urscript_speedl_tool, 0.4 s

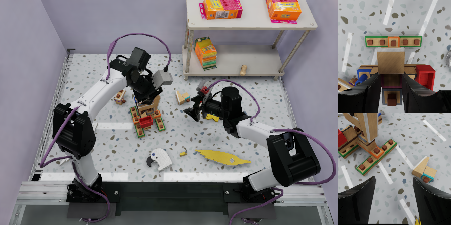R 90 822 502, -84 25 49, 50 -1 86, 59. L -79 801 513, 46 88 16, 33 0 -95, 31. Camera 961, 0 87 49, 100 -1 0

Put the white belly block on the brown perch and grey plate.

speedl(in_tool([-0.001, 0.000, 0.000, -0.01, 0.00, 0.01]), a=5) # right
rq_move(77) # right
speedl(in_tool([0.000, 0.000, 0.001, 0.00, 0.00, 0.00]), a=5) # left
rq_move(255) # left
